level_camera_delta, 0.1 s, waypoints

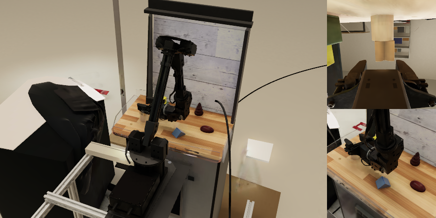R -63 650 947, -80 16 58, -59 -3 -81, 46. Camera 723, 0 58 81, 100 0 0

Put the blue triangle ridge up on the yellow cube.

R510470490491482481501
